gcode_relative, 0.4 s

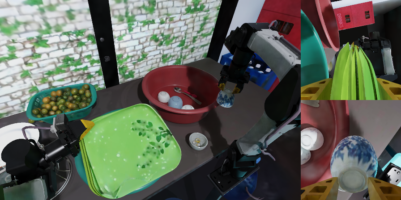R 218 -423 236, 6 -9 -99, -87 -49 0, 32. L 283 128 238, 21 -98 6, -17 2 99, 47. Camera -87 117 651, 65 -36 -67, -48 -88 0

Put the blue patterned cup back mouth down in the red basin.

T1 G91 G1 X37.7 Y29.1 Z-0.6 A0.3 B0.2 C-0.1 S0.0
T2 G91 G1 X0.0 Y0.0 Z0.0 A0.0 B0.0 C0.0 S2.0
